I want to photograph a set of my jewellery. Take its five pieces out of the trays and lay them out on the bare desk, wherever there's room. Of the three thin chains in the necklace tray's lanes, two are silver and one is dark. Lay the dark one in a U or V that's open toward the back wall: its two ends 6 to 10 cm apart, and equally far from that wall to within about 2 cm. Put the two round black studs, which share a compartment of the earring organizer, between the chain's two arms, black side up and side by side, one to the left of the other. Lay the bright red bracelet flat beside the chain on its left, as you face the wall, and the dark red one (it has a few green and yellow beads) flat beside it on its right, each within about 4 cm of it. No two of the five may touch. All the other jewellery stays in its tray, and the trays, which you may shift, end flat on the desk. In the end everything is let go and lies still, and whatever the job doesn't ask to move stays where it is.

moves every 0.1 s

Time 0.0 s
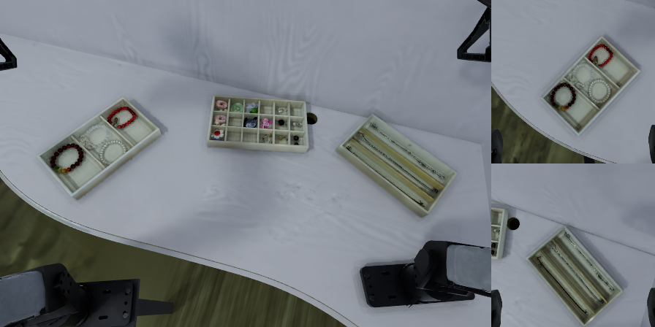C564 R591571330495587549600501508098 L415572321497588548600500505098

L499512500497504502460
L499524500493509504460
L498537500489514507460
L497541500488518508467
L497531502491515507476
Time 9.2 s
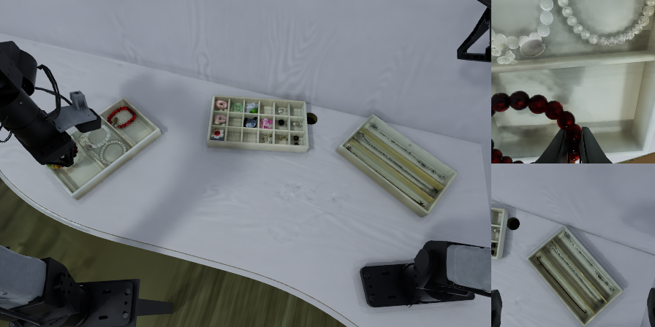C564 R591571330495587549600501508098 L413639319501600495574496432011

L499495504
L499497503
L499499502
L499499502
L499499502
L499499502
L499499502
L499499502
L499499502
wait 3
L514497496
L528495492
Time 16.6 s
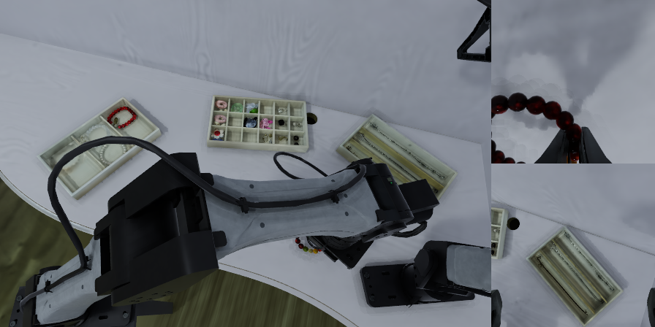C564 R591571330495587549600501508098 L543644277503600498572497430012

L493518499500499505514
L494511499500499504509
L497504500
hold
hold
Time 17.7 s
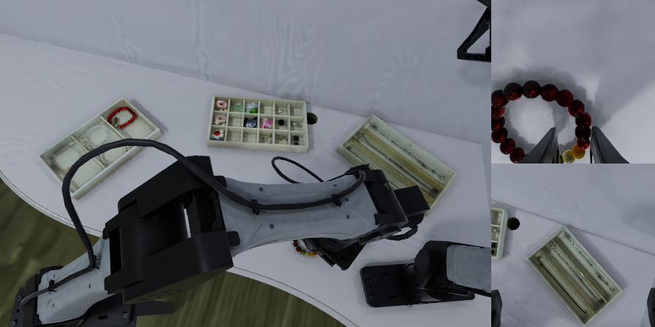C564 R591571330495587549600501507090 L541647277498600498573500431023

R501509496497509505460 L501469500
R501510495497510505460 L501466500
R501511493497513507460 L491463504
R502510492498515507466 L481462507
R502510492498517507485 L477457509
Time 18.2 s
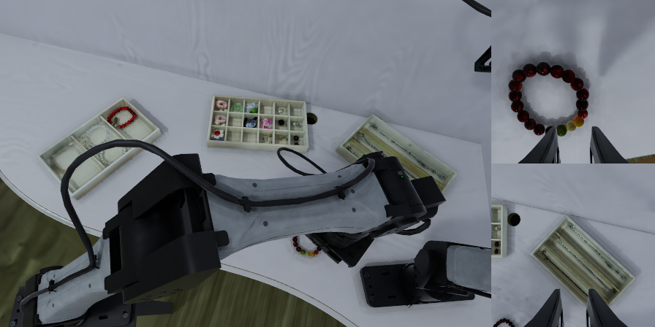C564 R590577328495590544600508496018 L540639278496600497573501431023

R503510493498517507500 L472459518
R503510494498518507500 L468464524501501495500
R504511494498518507500 L461475527501501496500
R504507495499515506500 L471485522501502496500
R504507495499515505500 L476490522501503495500
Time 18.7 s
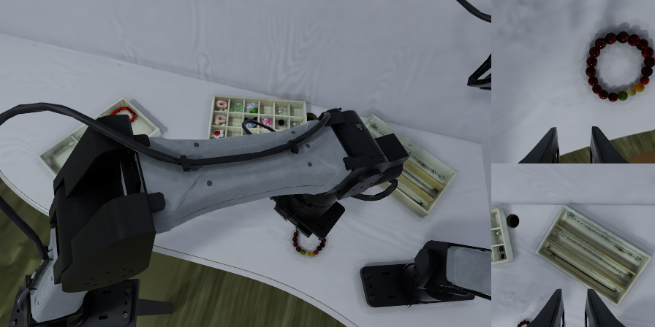C564 R591582326494592540596516477017 L526632286494600496575502433023

R504507495499515505500 L476491522502503495500
R503510493498516506500 L469490524502503495500
R503508495498514505500 L476487522502502494500
R504508495498514504500 L476486523502503493500
R504508495498515504500 L475488523502504493500
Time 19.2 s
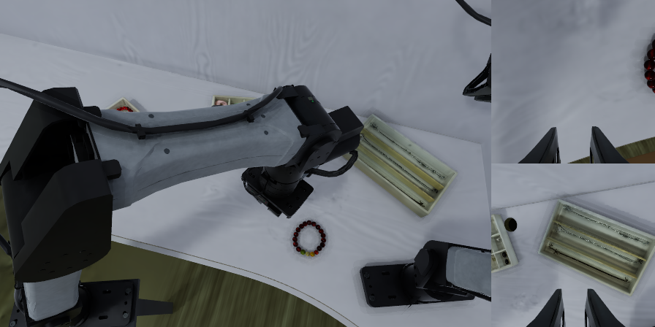C564 R591585324494593537591520463017 L516632294494600496575502434023

R504511493498517505500 L469490525502504495500
R504508494498514504500 L475490521502503495500
R504508494499515504500 L476490521503503494500
R504508494498516504500 L473491521503504495500
R504511492497517504500 L468491524502504495500
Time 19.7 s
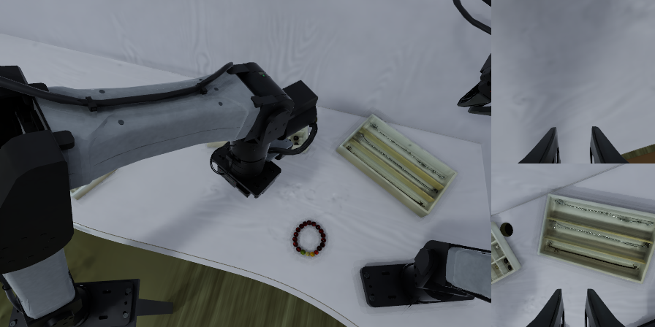C564 R591590322494594534582524448017 L503632302495600495575501434023

R504508494498514503500 L474490522502503495500
R505509494498515503500 L474491522503503495500
R505509493498516503500 L473492521503504495500
R505511492497517503500 L468492523503504496500
R505508493498515502500 L474491520503504496500
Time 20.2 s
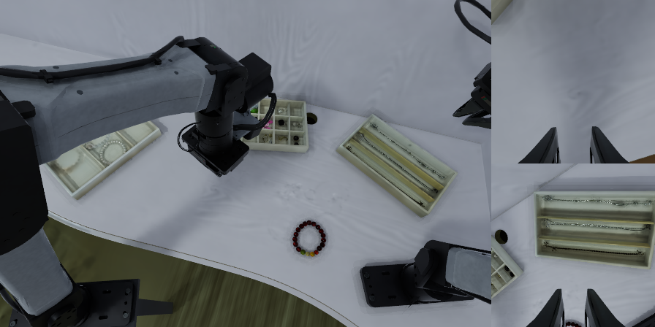C564 R591594319495595530571525434017 L490631311496600495576500435023

R505509494498515502500 L473491520503504496500
R505510493498516503500 L472492520503505496500
R505512492497518503500 L467493523503504496500
R505509493498515502500 L473492520503504496500
R505508494498515502500 L473492520503504496500
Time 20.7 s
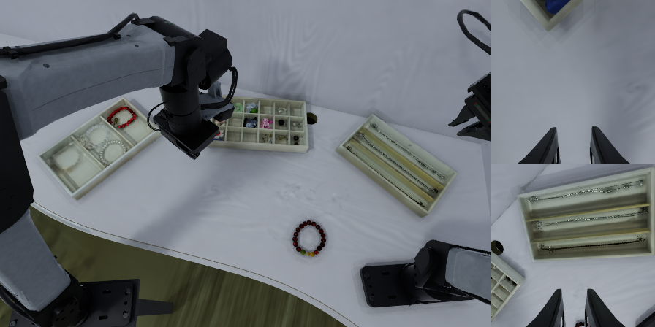C564 R592599317495596526556525421017 L476631321496600495576499435023

R505509493498516502500 L473492520503505496500
R505512492497517502500 L468492523503505496500
R505510493497515501500 L474492520503504496500
R505509493497515501500 L475492521504504496500
R506509493497516501500 L475492523504505497500
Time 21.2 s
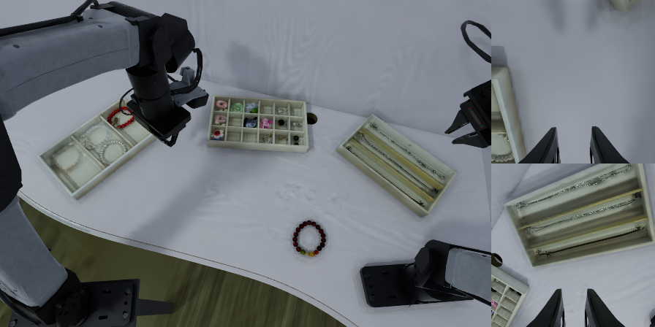C564 R592603315495597523541523412017 L464631329497600495576499435023

R506512491496518502500 L470493528504504497500
R505510492497515501500 L475495524503503497500
R505510492497515501500 L474498522501504498500
R505510492497516501500 L473499521500505498500
R505512490496518501500 L469498524501504498500
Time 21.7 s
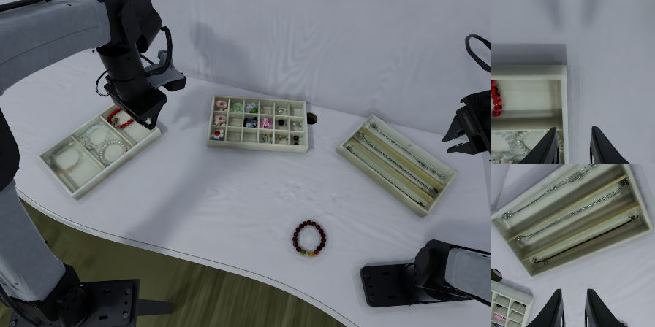C564 R593608313495598520525520405017 L452630339498600497576500435023

R505510491497515500500 L473498519501503498500
R505510491497515500500 L473499518501504498500
R506510491497516500500 L473502519500505498500
R506512490496518500500 L469503524500504498500
R505510491496515500500 L475503518500503498500
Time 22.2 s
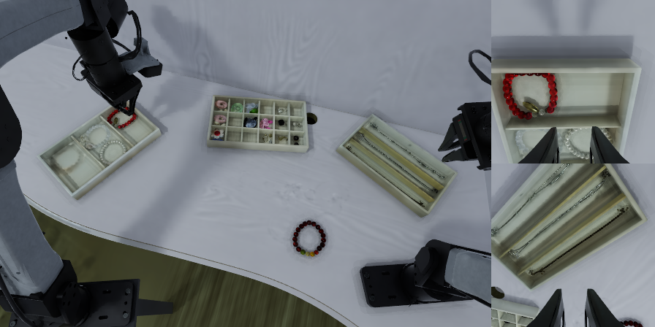C564 R593612311496599516507516402017 L439631348498600498576500435023

R505512490496518500500 L484515510500503498500
R506515489495521500500 L494527504500504498500
R506513489495519500500 L499527503501504498500
R506514488495521500500 L500521502501503498500
R507516488494524500500 L501510504502502498500
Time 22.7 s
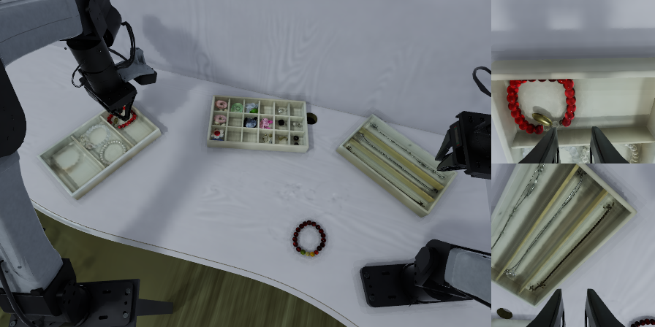C564 R594618309496599512486512402017 L435639349498600495575498434023

R506521485493527500500 L501502505503502498500
R507522484492529500500 L501501503502502498500
R507523485492530499500 L501501502502501498500
R507522486492530499500 L501501502
R506525486492530498500 L501501501
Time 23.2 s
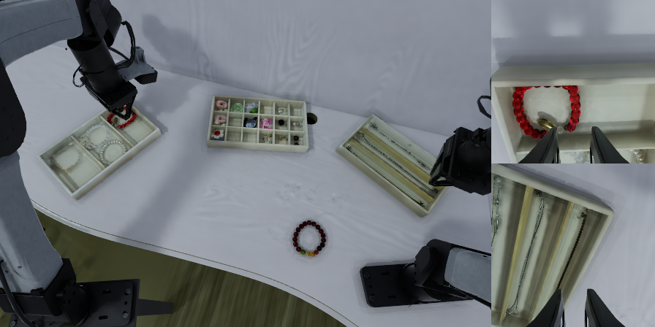C564 R595625305497600507458505409017 L435639350498600497574499433023

R506526487492529498500
R506519489494521498500 L502499500
R506516492496514498500 L502498500
R505515494497508497500 L502498500
R504517493497505498500 L501498500
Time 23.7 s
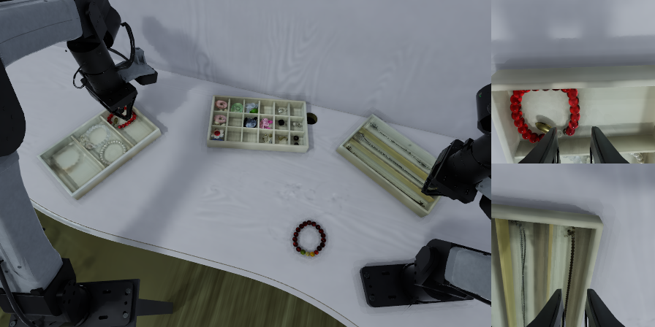C564 R596634303498600503438501422017 L436640350500600497574498433023

R503516493496503498500 L500497500
R504513494497502498500 L500497500
R504511494497501498500 L500497500
R503511493497501498500 L500497500
R503511492496501498500 L500497500
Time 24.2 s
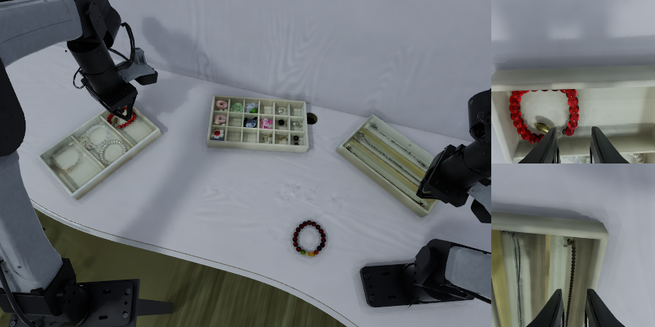C564 R596638303498600503437501422017 L436640350500600497574498433023

R503510492496501498500 L500497500
R503507492496501498500 L500498500
R503505492496501498500 L500498500
R503503491496501498500 L500498500
R502503491496501499500
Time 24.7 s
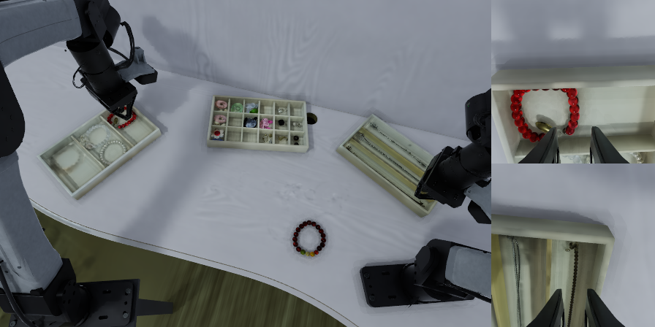C564 R596640304499600504437502422017 L436640350500600498574498433023

R502503490496501499500
R502503490496501499500
R502502491496501499500
R501501493497501499500
R500500494
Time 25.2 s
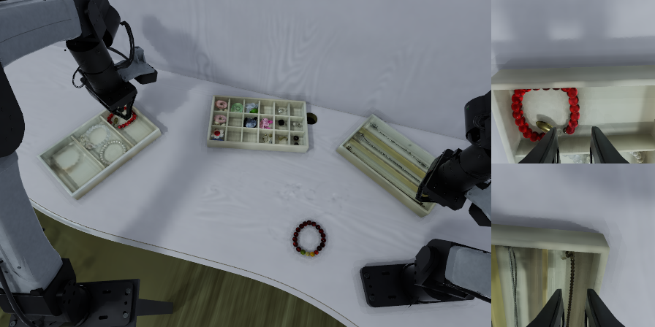C564 R597640302500600502437501423017 L436639350500600498574499433023

R500500496
R499500497
hold
hold
hold
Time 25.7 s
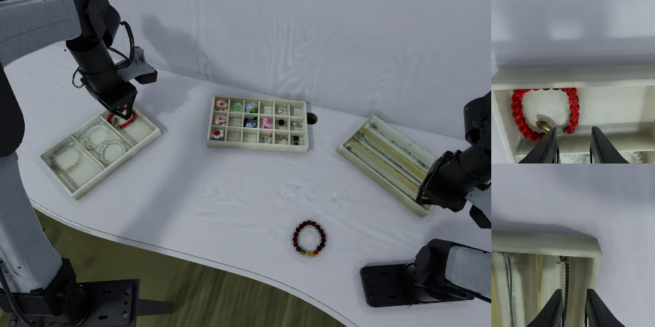C564 R597640301500600500436500423017 L436639350500600498574499433023

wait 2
R501501503
R502503505
R503503507
R503506508
R503507508
R503507508
